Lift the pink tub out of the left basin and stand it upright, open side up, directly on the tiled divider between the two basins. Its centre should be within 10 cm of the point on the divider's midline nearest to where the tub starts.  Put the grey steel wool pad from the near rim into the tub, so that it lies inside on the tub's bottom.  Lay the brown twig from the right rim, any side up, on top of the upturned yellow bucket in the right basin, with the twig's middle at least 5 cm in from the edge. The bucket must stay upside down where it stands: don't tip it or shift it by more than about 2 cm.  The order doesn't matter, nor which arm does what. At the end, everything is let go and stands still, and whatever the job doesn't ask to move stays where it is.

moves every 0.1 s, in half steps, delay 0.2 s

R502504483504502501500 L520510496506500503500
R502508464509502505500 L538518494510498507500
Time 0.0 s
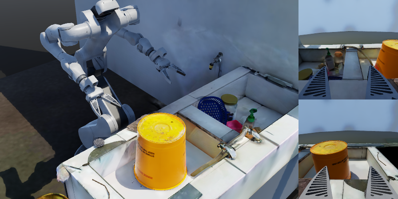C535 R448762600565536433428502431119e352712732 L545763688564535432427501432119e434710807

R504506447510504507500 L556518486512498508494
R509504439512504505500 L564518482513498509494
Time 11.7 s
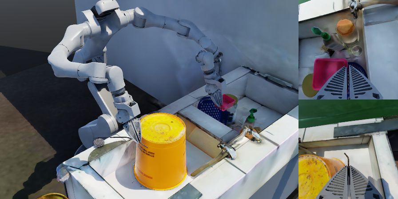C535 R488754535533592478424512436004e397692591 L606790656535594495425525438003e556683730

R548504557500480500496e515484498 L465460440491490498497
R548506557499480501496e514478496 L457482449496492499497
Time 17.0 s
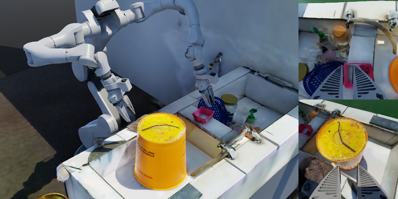C535 R474756583543590491465507406051e363686601 L591777643535593490439514422027e546646716

R496500496
R497500497
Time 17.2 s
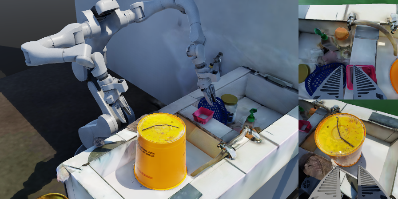C535 R471757583542590491465506406054e361686602 L593776644535593488439513422027e546645717

R497500497
R497500497
R497500497
R497500497
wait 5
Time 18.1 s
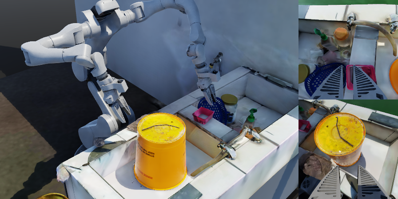C535 R470757582542590490465506406055e361686602 L593776643535593488439513422027e546645718

Re505514497
Re511530494
R485532516507500507500e512548495
R479548524510500509500e520562496
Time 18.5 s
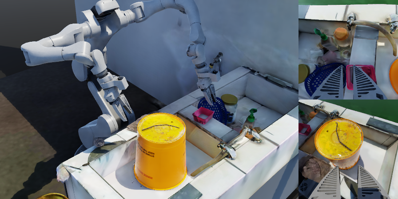C535 R472752580545589487466503406055e361687602 L593776643535593488439513422027e546645718

R483546525510500507500e523574499
R483548528510500507500e521572503
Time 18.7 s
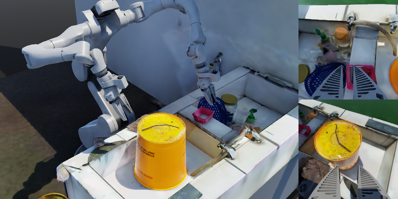C535 R472751579544589486465503406055e363691601 L593776643535593488439513422027e546645718

R485548529510500507500
R494528519507498504500
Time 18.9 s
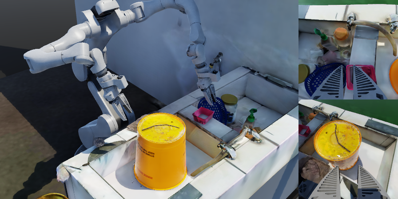C535 R471754580543589487465504407055e365698601 L593776643535593488439513422027e546645718

R499508507
R502502504
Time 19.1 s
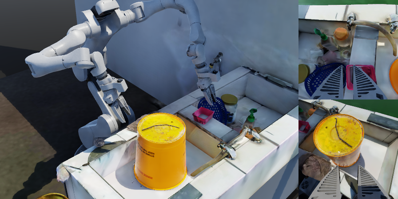C535 R470757582542590489465505406055e366701601 L593776643535593488439513422027e546645718

R502500504
R502500504
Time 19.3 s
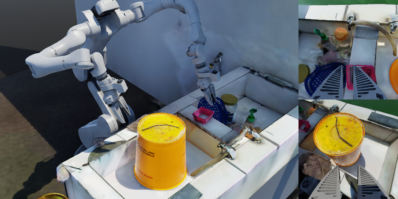C535 R470757582542590490465506406055e366701601 L593776643535593488439513422027e546645718

hold
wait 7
R490518499497506500500 L506498505
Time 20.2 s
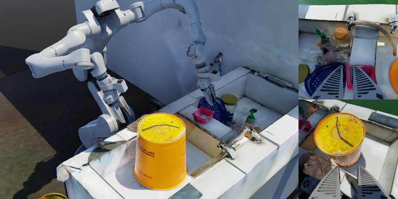C535 R470757582542590491466506406055e366701601 L593776643535593488439513422027e546645718

R480534498496510502500 L515496511499502499500
R465556501497514503500 L527494518496502499500
R459564501496516502500 L529492521496500499500
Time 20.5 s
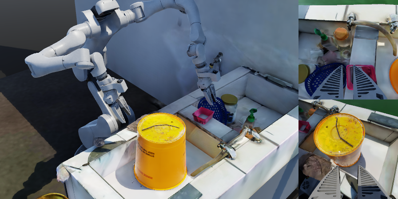C535 R470758582542590489464506407055e364701602 L594776644535593488439513422027e546645719

R448570504496516504507 L532490524496500499500
R434588516499518507507 L532490524494502497500
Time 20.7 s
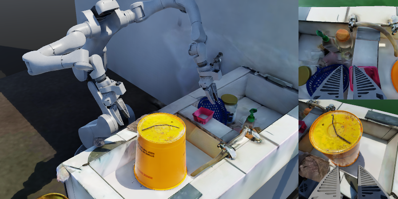C535 R467761580543589483458503409055e358699606 L597775646536592486438512422027e547645722

R421596523500514508508e461586562 L531492525493502499500
R415594526503512508506e461600570 L530492524
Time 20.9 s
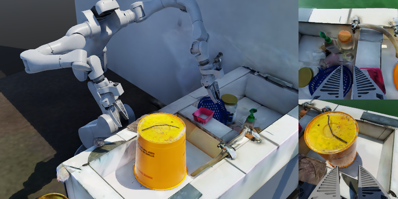C535 R465764580543588480455502411059e355700609 L600774648537592484438512422027e548645724

R408590531506506508507e460596574 L532490524494500500500
R418572531506500505505 L537488525
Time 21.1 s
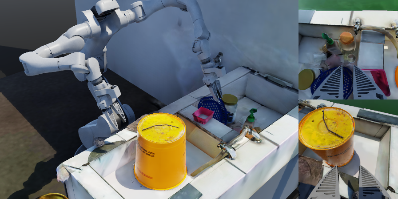C535 R460769580541588477451500413063e352707613 L603773650537591482437510423027e549645728

R428550527504498504507 L537490525496500499500
R432538522504496501505 L535490524494500497500
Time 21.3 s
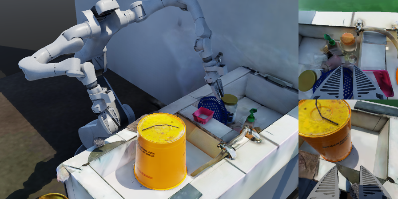C535 R452776582539589477450499413067e349716620 L606772653537591481437509423027e549645731

R457524512e470508540 L521494516
R459526519503498503505 L516494512
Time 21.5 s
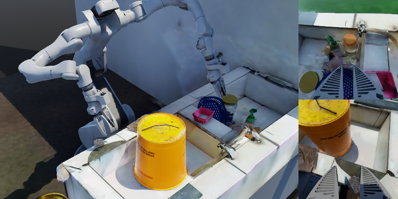C535 R444779583539589477451500413071e346722627 L611771656538590479437508423027e549645734

R457518512500498503505 L518496513497502500500
R455520514 L524494516
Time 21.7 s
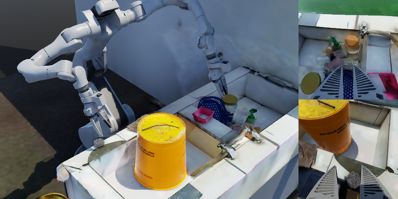C535 R441781584539590479451500413072e344722630 L612771656538590478437507423027e550645736

R470518516 L515496511
R475514513e476486524 L512496508499500499500e502506515
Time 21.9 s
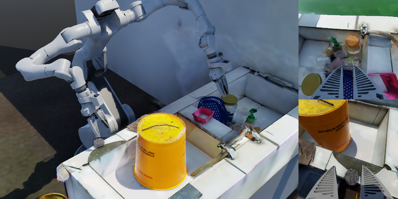C535 R438782584539589478452500412075e341722633 L614770658538590477436507423027e550645737

R475508504e477486523 L510498509e502508518
R475512507 L508500509497500500500
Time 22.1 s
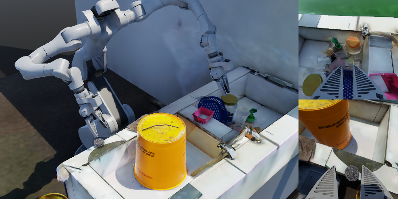C535 R435783586539590479452500412075e339721635 L615770658538589476436507423027e550645738

R481510507 L506502508
R485506502500498500500e481482515 L504500504
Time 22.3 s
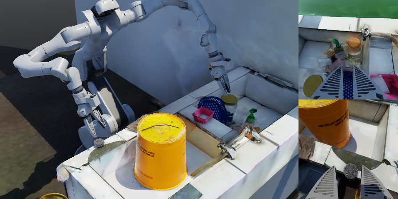C535 R432784587539590479452500412075e337720637 L617769659538589476436506423027e550646740

R486504501e477472514 L504500504
R485510508 L507500507
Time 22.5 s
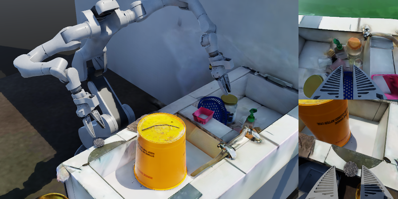C535 R431784586539590479452500412075e335719639 L617769660538589475436506423027e550647741

R485508505 L507500507
R489502501e482476511 L509498505
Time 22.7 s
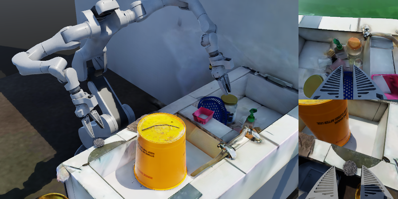C535 R430785587539590480453501412075e334718640 L617769660538589475436506423027e550647741

R493502499e485474505 L504500504
R496508504
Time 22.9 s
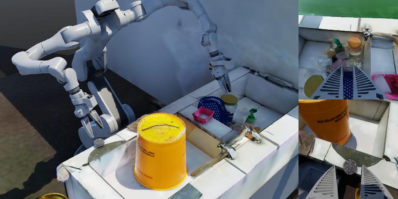C535 R429785587539590480453501412075e333717641 L618769660538589475436506423027e550647741

R497504500
hold
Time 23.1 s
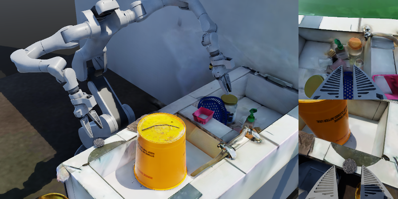C535 R429785587539590480453501412075e331715641 L618769661538589475436506423027e550647741

hold
R504520493
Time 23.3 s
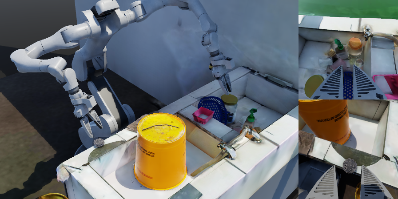C535 R428786587539590480453501412075e331714642 L618769661538589475436506423027e550647741

R509540484
R513552485500498500500
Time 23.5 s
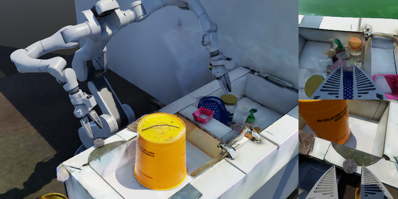C535 R428786587539590480453501412075e331715642 L618769661538589475436506423027e550647741

R515554484e497476489
R513542488e494472489
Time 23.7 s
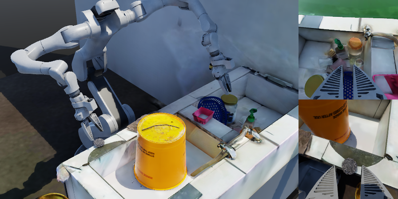C535 R429791586538590480453501412075e332715641 L618769661538589475436506423027e550647741

R504536498
R500522500
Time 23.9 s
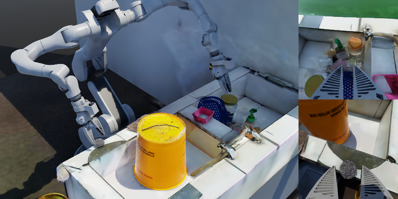C535 R431797584539590480453501412075e331713640 L618769661538589475436506423027e550647741

R503512497
R501508499
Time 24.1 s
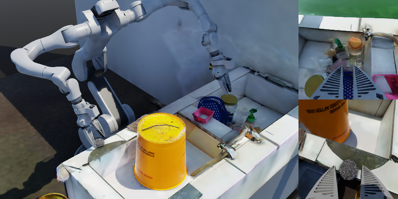C535 R431799584539590480454501411075e331712640 L618769661538589475436506423027e550647741

R500506497
R500504497497500500460
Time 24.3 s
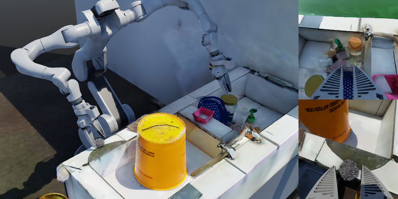C535 R432800584539590480454501411075e331712640 L618769661538589475436506423027e550647741

R501502499499500501460
R500500500499500501461
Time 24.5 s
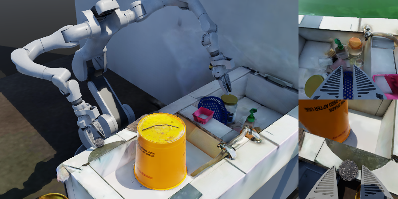C535 R432800584539590480454501411067e331712640 L618769661538589475436506423027e550647741

R500500500500500500481
R500500500500500500481
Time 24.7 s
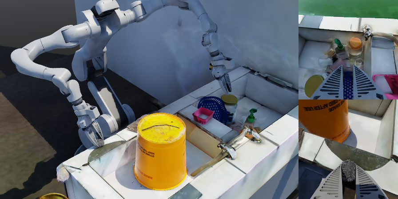C535 R432800584539590480453500412040e331712640 L618769661538589475436506423027e550647741

R500500500500500500481
R500482500
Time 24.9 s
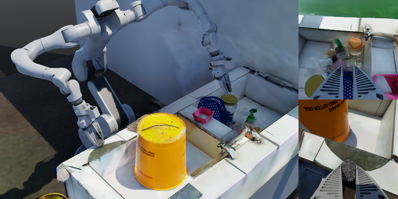C535 R432800584539590480453500411040e331712640 L618769661538589475436506423027e550647741

R500464500
R499448504
R495442512
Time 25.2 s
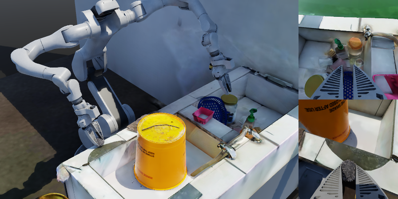C535 R432798584539590480453500412040e331711639 L618769661538589475436506423027e550647741

R492442517e490478502
R490444520e487470502
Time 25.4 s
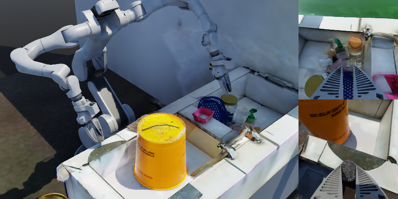C535 R431791585539590480453500412040e331710639 L618769661538589475436506423027e550647741

R488476522
R491500513
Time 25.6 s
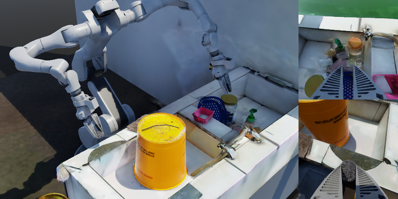C535 R431784586540589479453500412040e330709639 L618769661538589475436506423027e550647741

R496504504
hold
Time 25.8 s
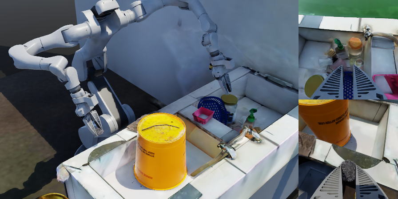C535 R431784587539590479453500412040e330707639 L618769661538589475436506423027e550647741

hold
R518500513500498500490
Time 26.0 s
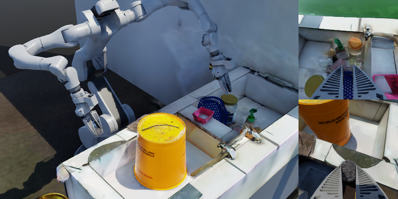C535 R430784588539590479453500412040e330707639 L618769661538589475436506423027e550647741

R535498524
R556498534500494500490
R561498536499494499490
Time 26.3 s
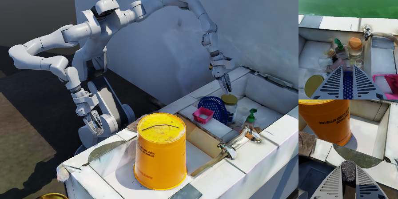C535 R433784590539590480454500411040e331706637 L618769661538589475436506423027e550647741

R564496539499494499490
R566496540500494500490
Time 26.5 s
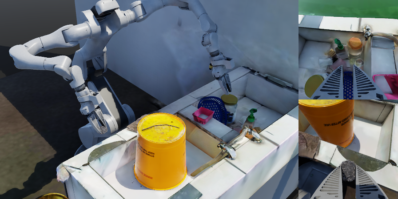C535 R438784592539590480455500411039e332705635 L618769661538589475436506423027e550647741

R566496540500494500490
R564498539499494499490
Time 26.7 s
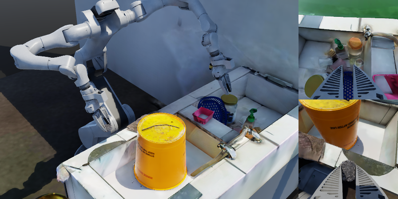C535 R444783596540590481456500410039e335703631 L618769661538589475436506423027e550647741

R564498539499494499490
R566498540500494500490
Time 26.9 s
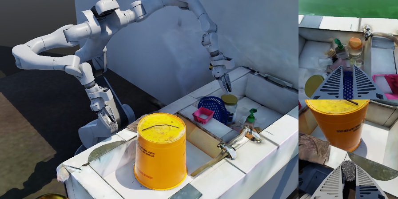C535 R450783600541589481458500409039e338701626 L618769661538589475436506423027e550647741

R566496540500494500490
R590470522494494495490e571542429
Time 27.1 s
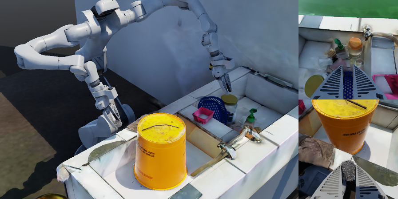C535 R455786607539591484459502409039e342700622 L618769661538589475436506423027e550647741

R613456518491492492490e599588428
R628454528491492492490e614570414
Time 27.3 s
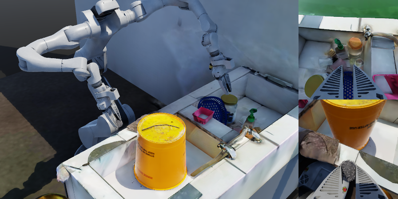C535 R456788610538591486460502408039e344702620 L618769661538589475436506423027e550647741

R638450538491488489490e621544407
R610446524491488492490e593504417
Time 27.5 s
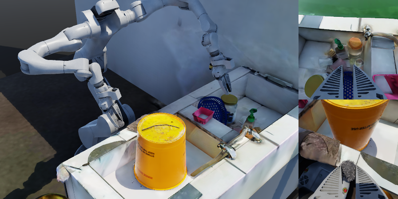C535 R458789610538591485459502409039e346705618 L618769661538589475436506423027e550647741

R619442532491486492490e607494411
R627440535488486492490e615468404
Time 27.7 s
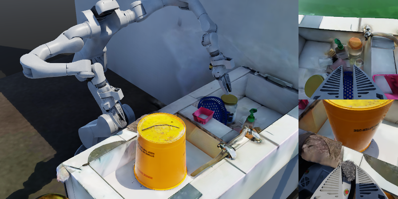C535 R462789612539591486459503409039e350709616 L618769661538589475436506423027e550647741

R634440539488486492490e632436395
R638440541487486494490e656390382
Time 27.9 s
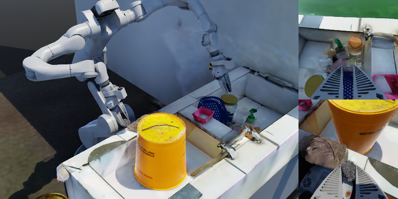C535 R467789615540591487461504408039e354710612 L618769661538589475436506423027e550647741

R642442536484486494490e675368380
R641444532481486497490e689356385
